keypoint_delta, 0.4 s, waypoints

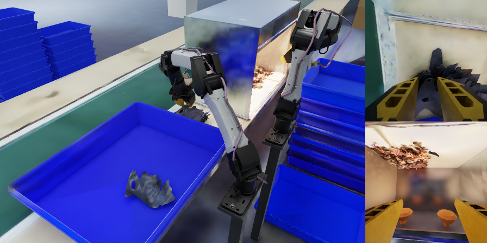R 472 456 1205, -68 55 48, -56 4 -83, 94. L 13 623 1048, 29 95 15, 85 -18 -50, 33. Camera 686, 0 56 83, 100 1 0

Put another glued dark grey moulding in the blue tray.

R500500500 L500501500492501503505498496
